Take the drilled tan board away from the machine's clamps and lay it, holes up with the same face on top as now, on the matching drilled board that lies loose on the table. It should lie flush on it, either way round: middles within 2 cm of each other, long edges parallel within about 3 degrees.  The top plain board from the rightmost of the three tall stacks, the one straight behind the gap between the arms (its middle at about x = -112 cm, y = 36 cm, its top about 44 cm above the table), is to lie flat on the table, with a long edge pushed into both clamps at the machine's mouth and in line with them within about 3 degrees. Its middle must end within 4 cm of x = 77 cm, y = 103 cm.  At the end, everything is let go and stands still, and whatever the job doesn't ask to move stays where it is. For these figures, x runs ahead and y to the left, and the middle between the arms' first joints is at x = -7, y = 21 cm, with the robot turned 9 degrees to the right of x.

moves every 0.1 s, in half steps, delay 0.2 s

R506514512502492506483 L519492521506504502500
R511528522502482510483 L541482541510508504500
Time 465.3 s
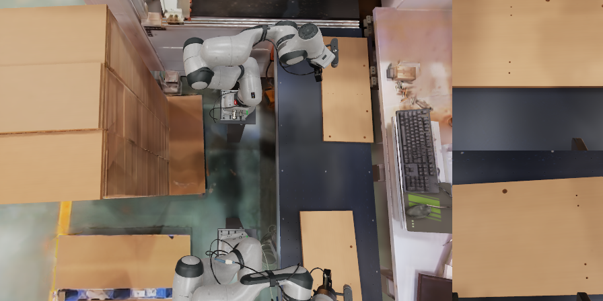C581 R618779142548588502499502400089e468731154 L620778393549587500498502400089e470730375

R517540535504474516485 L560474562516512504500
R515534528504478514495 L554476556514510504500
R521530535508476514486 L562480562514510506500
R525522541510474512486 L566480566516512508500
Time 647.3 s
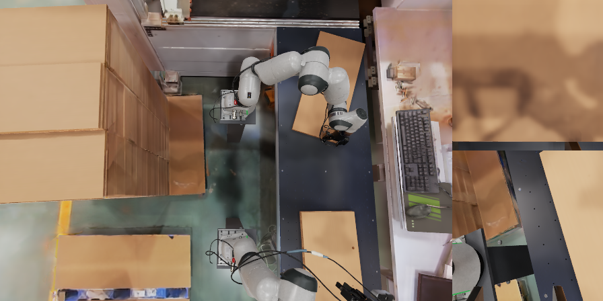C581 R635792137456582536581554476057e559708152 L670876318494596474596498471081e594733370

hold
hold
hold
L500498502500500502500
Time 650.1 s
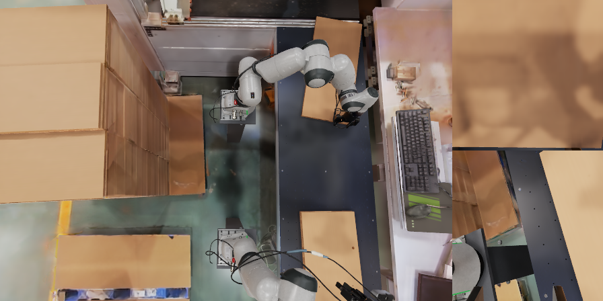C581 R635792137456582536581554476057e559708152 L690877350496597475599499483081e600740383

L539524597504498500500
L539528597
L539528597504498498500
L537528597
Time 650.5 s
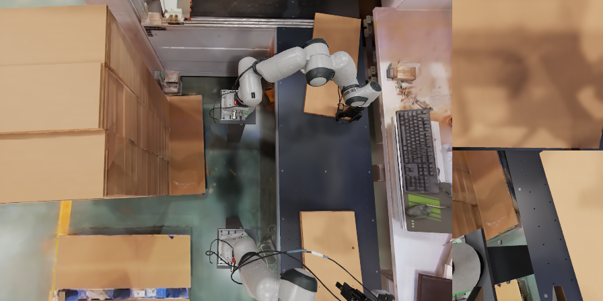C581 R635792137456582536581554476057e559708152 L695877358497597474599500486081e601742386

L537532597504498498500
L537528605e520540517
L544528621506496498500e521544521
L544524625506496498500
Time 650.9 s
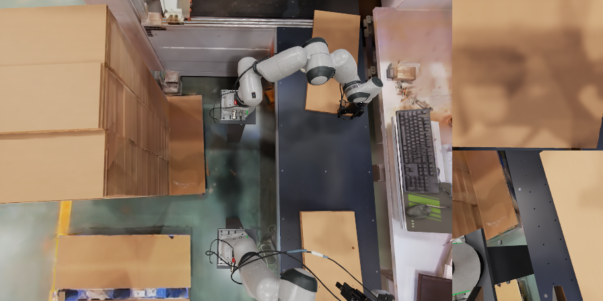C581 R635792137456582536581554476057e559708152 L698877364497597474599500488081e602744388

L539524615
L542524619504498498500e519548523
L548526634504496498500e521556527
L544530629504496498500
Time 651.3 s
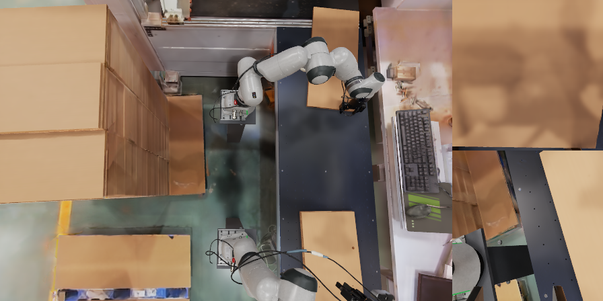C581 R635792137456582536581554476057e559708152 L702877372498597474600500491081e603747390

L537534613504498498500e521556525
L539534609504498500500e521562521
L537532607504498498500
L533536601
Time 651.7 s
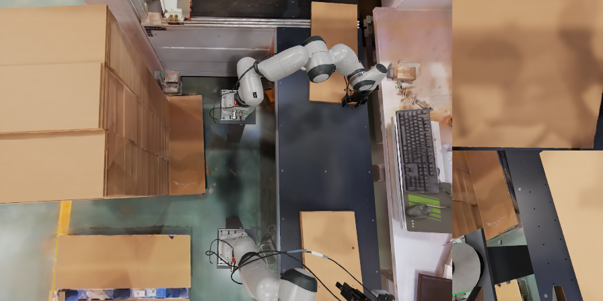C581 R635792137456582536581554476057e559708152 L707877384499597475600500494081e605751394

L531540595504498498500
L529538595
L527542593504498498500
L520546579
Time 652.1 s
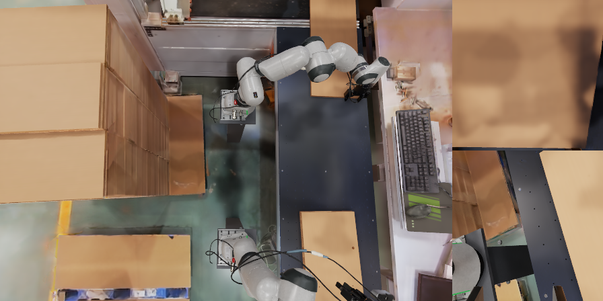C581 R635792137456582536581554476057e559708152 L711877394500597475600500497081e606756397

L521546587e516566516
L525544593506498498500
L521540595506498498500e516564516
L523534601506498498500e514564516
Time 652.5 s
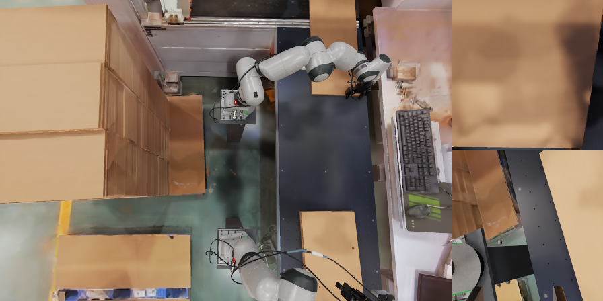C581 R635792137456582536581554476057e559708152 L712877397500597474600500498081e606758398

L523536609508498498500e516566516
L525534609508498498500e515570518
L519536595506500498500
L514538570
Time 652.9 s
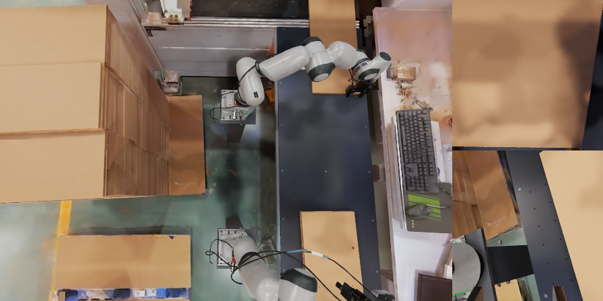C581 R635792137456582536581554476057e559708152 L713877399500597474600500499081e607760399

L508536552
L507536546506504500500e510542502
L507534546506504498500
L507534544506504498500
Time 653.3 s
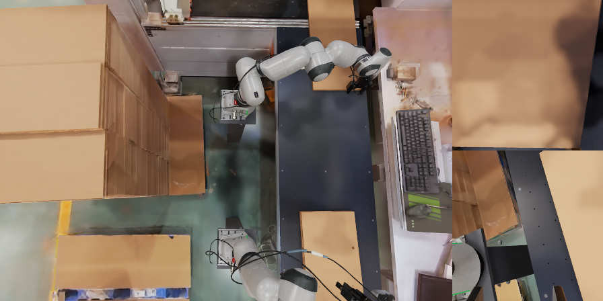C581 R635792137456582536581554476057e559708152 L715877406500597474600500502081e607763401

L505532542506504498500
L500500500500500500500
hold
hold
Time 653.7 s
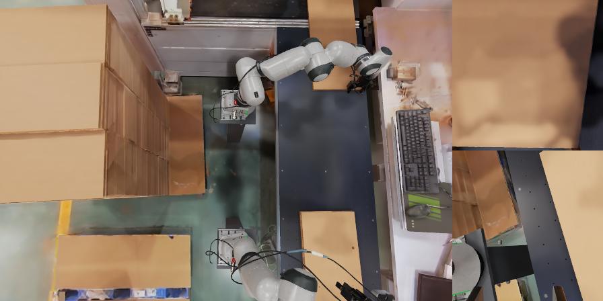C581 R635792137456582536581554476057e559708152 L716877407500597474600500502081e607764402

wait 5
L492468498502504498500
L484434498502510498500
L463424517504520496500
L443420532506530494500
L441440532506528494500
L429458544506532494500
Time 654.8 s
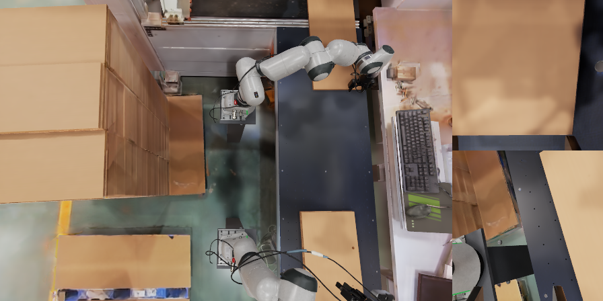C581 R635792137456582536581554476057e559708152 L716872409501597476600499499081e606761402

L424474550506536492500
L426484552508538490500
L424484554508540490500
L422482556508542488500
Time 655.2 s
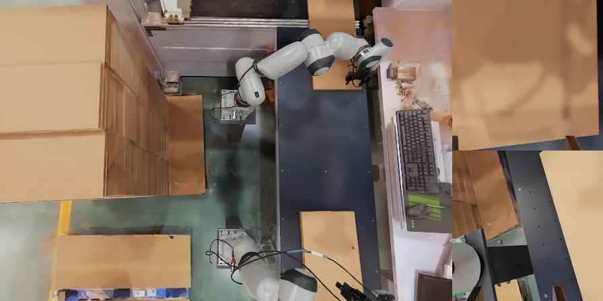C581 R635792137456582536581554476057e559708152 L708867417499598479599497485081e602751404

L424480554508542488500
L424478554508542488500
L422478554508542488500
L426478550508542488500
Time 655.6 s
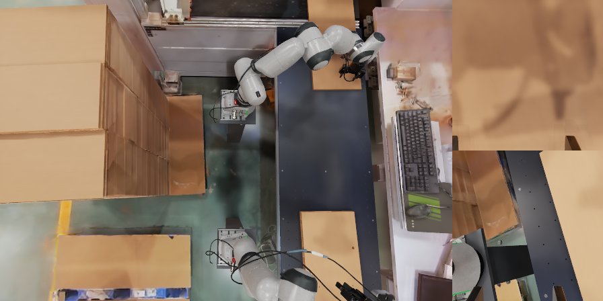C581 R635792137456582536581554476057e559708152 L698867429500599483595495468081e597744407

L426478550508544488500
L426478550508544488500
L429478548508542488500
L429478548508542488500
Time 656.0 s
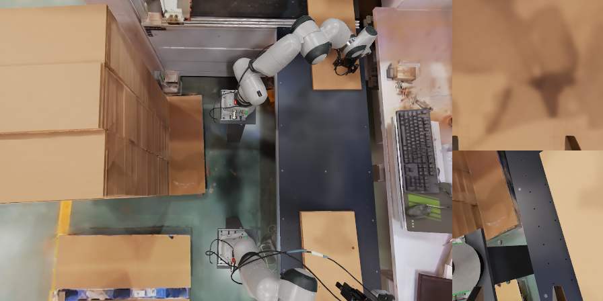C581 R635792137456582536581554476057e559708152 L688866440501599487587493451081e592738410

L428478550508544488500
L431480548508542488500
L430480550508542488500
L430480550508544488500
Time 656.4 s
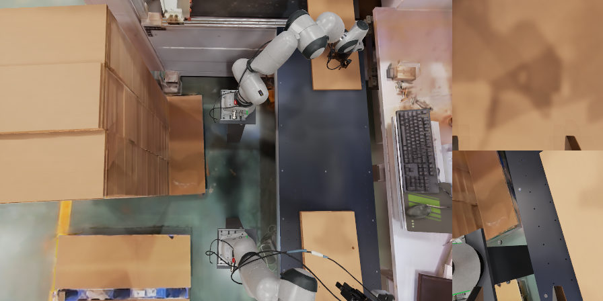C581 R635792137456582536581554476057e559708152 L678865451503600491577492436081e586733413

L435478548508542488500
L435478548508542488500
L434478550508544488500
L435478548508542488500
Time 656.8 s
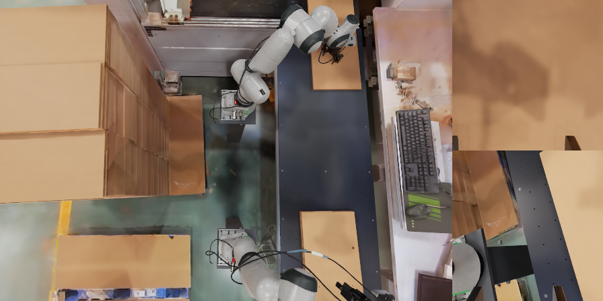C581 R635792137456582536581554476057e559708152 L668865461506600494564492423081e581730417

L434480550508542488500
L434480552510542488500
L436480550510542488500
L436480550510544490500
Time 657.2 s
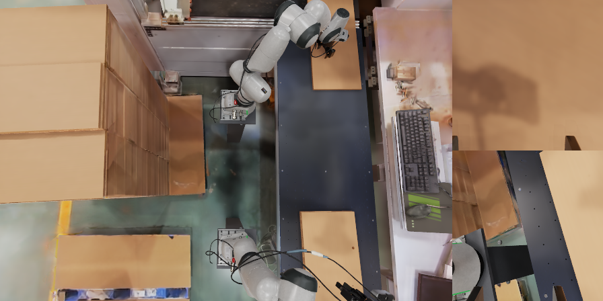C581 R635792137456582536581554476057e559708152 L659864472510599496548492413081e575727421

L436480550510544490500
L440480550510542490500
L440484552510542488500
L440490554510544488500
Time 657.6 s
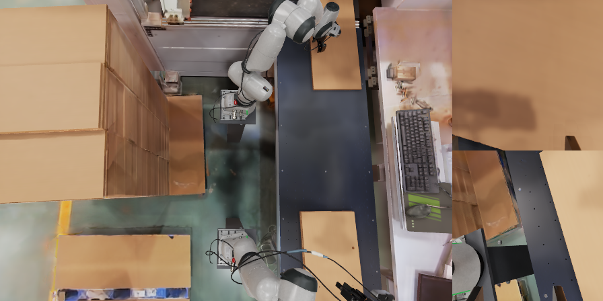C581 R635792137456582536581554476057e559708152 L649863482513599498531494405081e568726424

L455492539508536490500e470490509
L465506531508532492500e480498511
L479516523506528492500
L492516512504522492500
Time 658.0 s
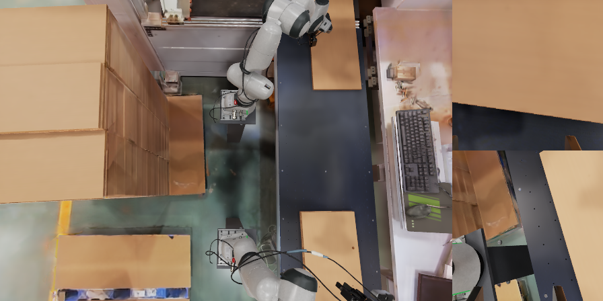C581 R635792137456582536581554476057e559708152 L639863493517599500514498401081e563725428

L502528506502516492500
L510536500500512492500
L516538498500510492500
L518532497500508494500
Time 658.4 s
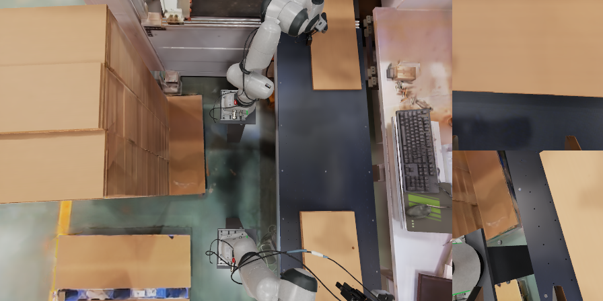C581 R635792137456582536581554476057e559708152 L635866496518598501505500400081e561727431

L520526499500506494500
L520520501500504494500
L520516503500504494500
L520516501500504494500
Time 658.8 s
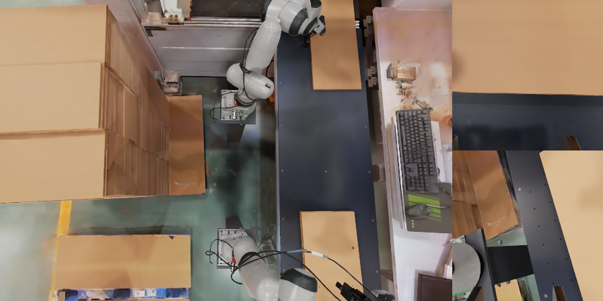C581 R635792137456582536581554476057e559708152 L635871496518598500503500400081e562729433

L518518501500506494500
L518518501500506496500
L518512501500504496500
L518506503502504496500
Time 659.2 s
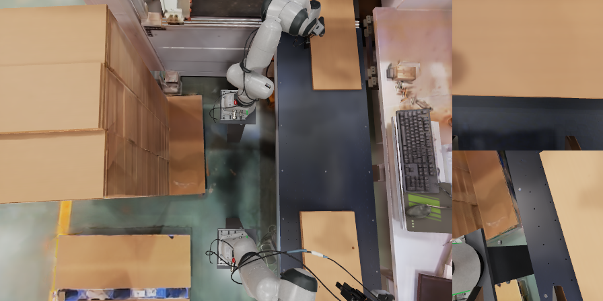C581 R635792137456582536581554476057e559708152 L636874496519598500503499400081e563731434

L518502503502504496500
L516500500502504496500
L516500500502504496500
L516500500502504496500
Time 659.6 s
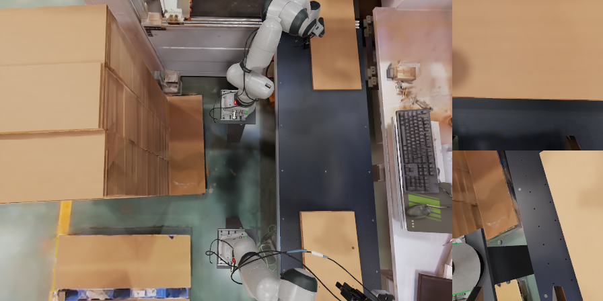C581 R635792137456582536581554476057e559708152 L636875496519598500503499400081e563732435

L514500498
L512500498
L506500498
hold
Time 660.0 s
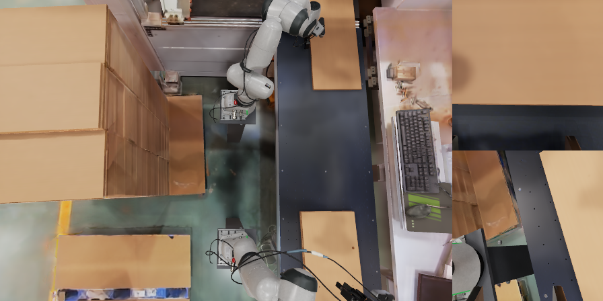C581 R635792137456582536581554476057e559708152 L637875496520598501502500400081e564732435

hold
hold
hold
L506498500
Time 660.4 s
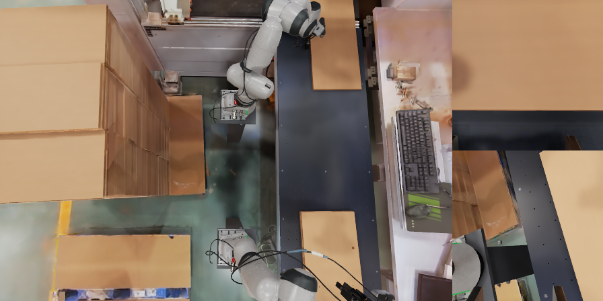C581 R635792137456582536581554476057e559708152 L638875496521598501502500400081e564732435

L516502500
L524504501
L530508501
L530512499
L526514501498498500500
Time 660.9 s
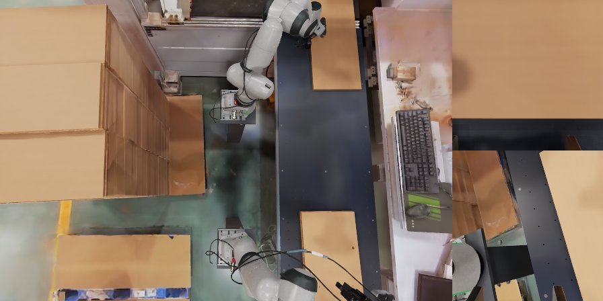C581 R635792137456582536581554476057e559708152 L640875496521598501501501400081e565733435

L524514501
L526510501498496498500
L536504499
L546500497500498496500
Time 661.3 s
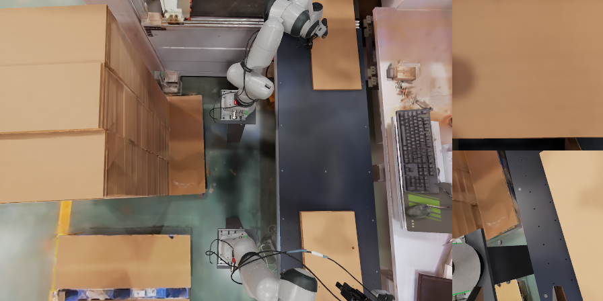C581 R635792137456582536581554476057e559708152 L643877496522598500500500400081e566735436

L560500498
L572498496
L576498496
L576494494
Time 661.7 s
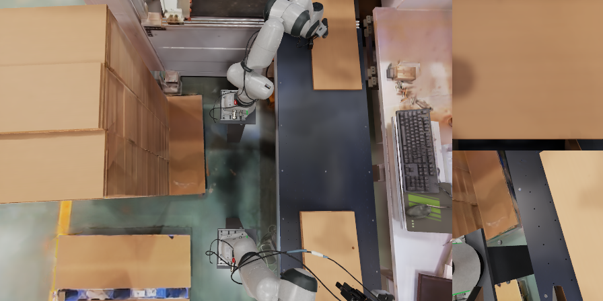C581 R635792137456582536581554476057e559708152 L644877496522597501501501400081e567735436

L572498494e530524499
L578498494
L578498494
L574498494
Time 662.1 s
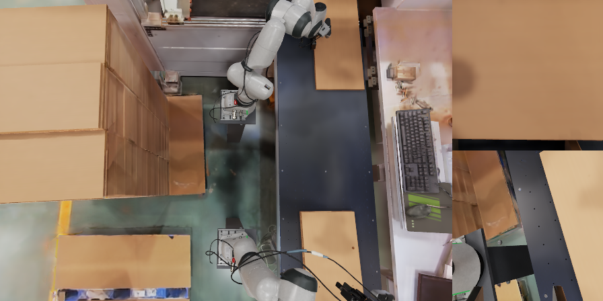C581 R635792137456582536581554476057e559708152 L650877496523597501501501400081e569737436

L568500496500500498500
L564500498
L560500498
L560500498
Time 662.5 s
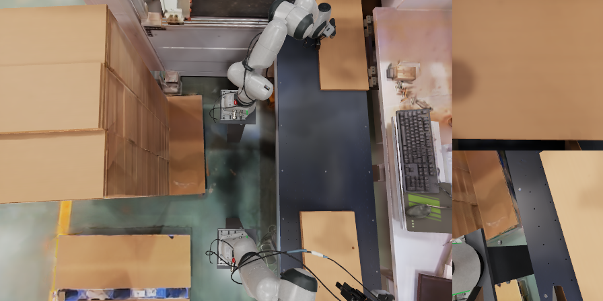C581 R635792137456582537581554476057e559708152 L657877496524597501500501400081e572740436

L560496496
L562496496
L562496496
L562496498500500502500
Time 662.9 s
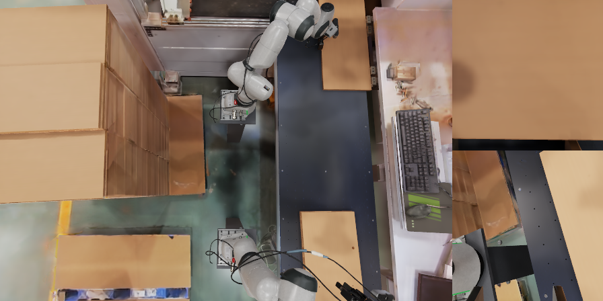C581 R635792137456582537581554476057e559708152 L662877496525597501500501400081e575742436

L560496498
L558496500
L550494500
L554492500e522522497
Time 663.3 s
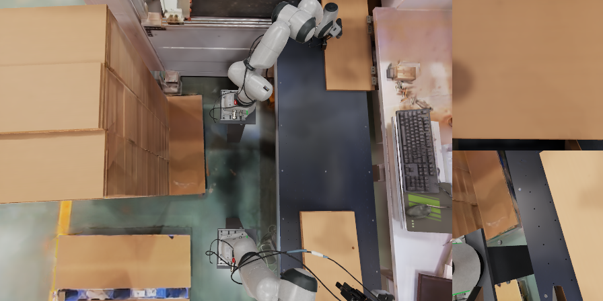C581 R635792137456582537581554476057e559708152 L667877496525597500500500400081e577744436

L560490500
L566490500
L568488500
L572488500504500494500
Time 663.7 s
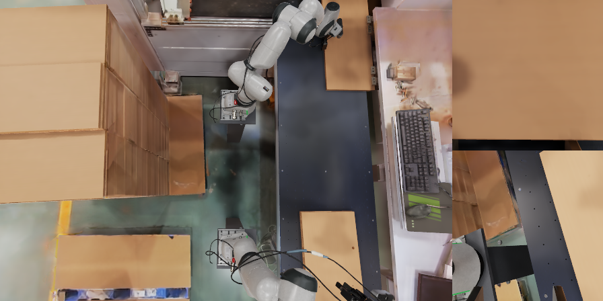C581 R635792137456582537581554476057e559708152 L667877496522597499500499400081e578745435

L578486500504500494500
L578486500504500492500
L576484500506500492500
L576482500506500492500
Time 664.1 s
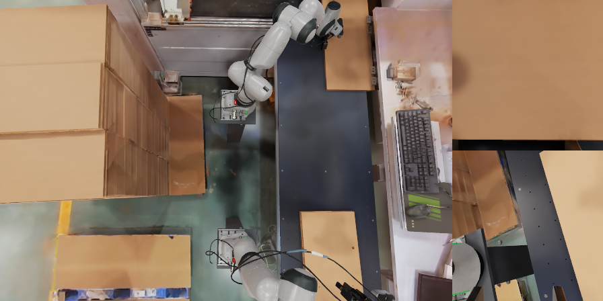C581 R635792137456582537581554476057e559708152 L667877496521598498500498400081e578745435

L576480500506500492500
L500500500500500500500
hold
hold
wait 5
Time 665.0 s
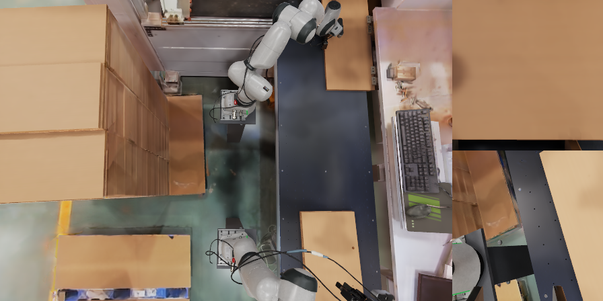C581 R635792137456582537581554476057e559708152 L667877496521598497500497400081e578745436

hold
hold
hold
L474470491
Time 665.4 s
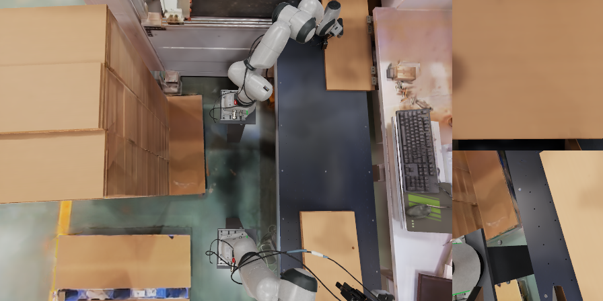C581 R635792137456582537581554476057e559708152 L667877496521598497499497400081e577745436

L446440484
L427410462500500498500
L408388443
L398380421502500498500
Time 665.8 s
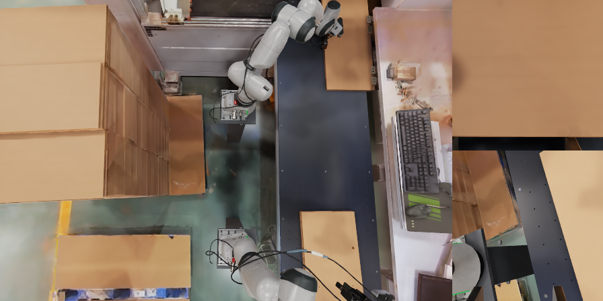C581 R635792137456582537581554476057e559708152 L666874495522598498500498400081e576743435

L412410431
L410414419
L411414411500502498500
L407406403498502496500
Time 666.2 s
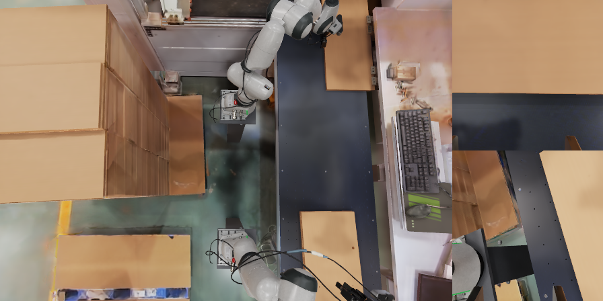C581 R635792137456582537581554476057e559708152 L658860489524597499500499400081e567729429

L403396399500502494500
L397390399
L412418425
L412418423504500498500
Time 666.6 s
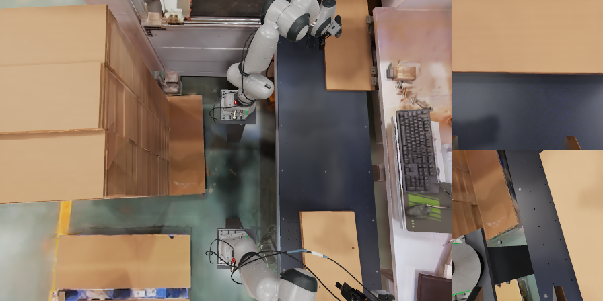C581 R635792137456582537581554476057e559708152 L651848476527596498500498400081e559717418

L412416417
L409408407500500496500
L403398399500500496500
L416420421
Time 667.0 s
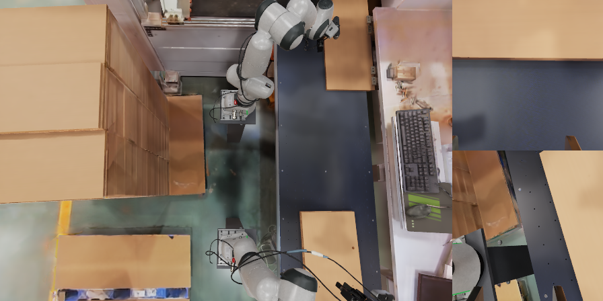C581 R635792137456582537581554476057e559708152 L644837466529596500500500400081e551708403

L434446446
L455472467
L471488477
L481496481
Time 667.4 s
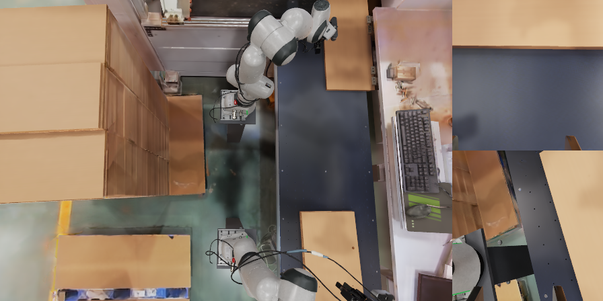C581 R635792137456582537581554476057e559708152 L636827458530595502501502400081e544703387

L486496488
L490492494
L494492498
L498494500
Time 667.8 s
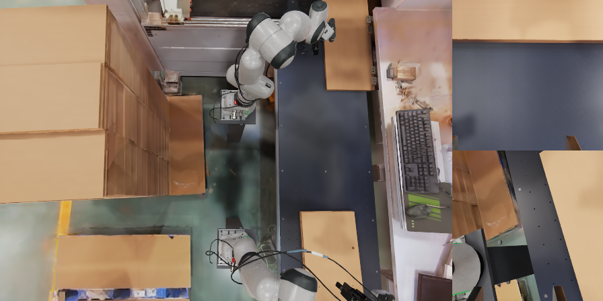C581 R635792137456582537581554476057e559708152 L633826455530595500500501400081e542703383

hold
hold
hold
hold
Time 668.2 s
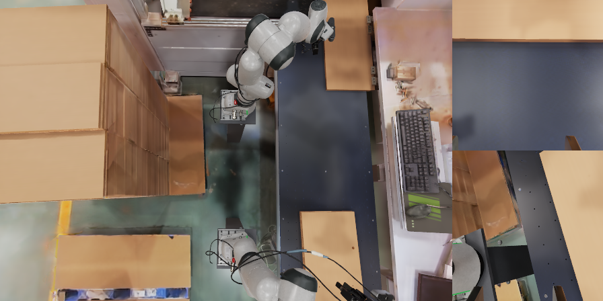C581 R635792137456582537581554476057e559708152 L632825455530595500500500400081e541703382

hold
hold
hold
hold
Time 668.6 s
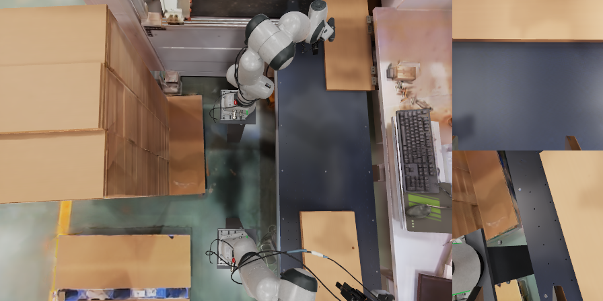C581 R635792137456582537581554476057e559708152 L632825455530595500500500400081e541703382

hold
hold
hold
hold
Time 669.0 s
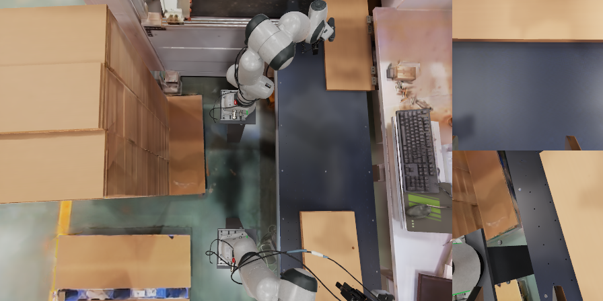C581 R635792137456582537581554476057e559708152 L632825455530595500500500400081e541703382

hold
hold
hold
hold
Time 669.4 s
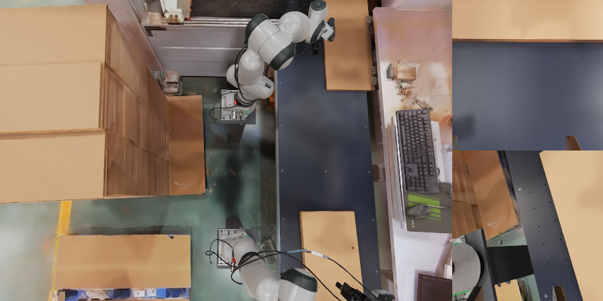C581 R635792137456582537581554476057e559708152 L632825455530595500500500400081e541703382

done
